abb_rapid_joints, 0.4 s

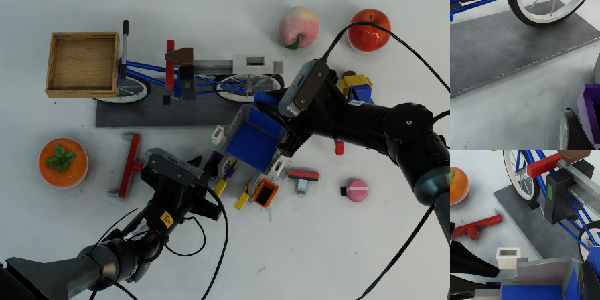R joints 10 108 -76 75 44 -101, 447 -65 181, 42 75 -52, 87 -50 -2, 14. L joints -36 114 -43 -8 -40 -2, 387 35 46, 75 -45 -48, -48 -88 6, 19. Camera 96 -8 934, 34 1 -94, 2 -100 0
T_ROB_R: MoveAbsJ [10.2,107.7,-76.2,75.0,43.6,-101.0], vmax, fine, tool0;
T_ROB_R: g_MoveTo 13.8;
T_ROB_L: MoveAbsJ [-35.6,114.0,-43.1,-8.4,-39.5,-1.9], vmax, fine, tool0;
T_ROB_L: g_MoveTo 18.7;

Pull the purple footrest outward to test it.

T_ROB_R: MoveAbsJ [9.6,107.7,-76.9,73.4,43.0,-100.3], vmax, fine, tool0;
T_ROB_R: g_MoveTo 0.0;
T_ROB_L: MoveAbsJ [-36.9,102.2,-31.7,-9.4,-39.9,-1.2], vmax, fine, tool0;
T_ROB_L: g_MoveTo 20.2;
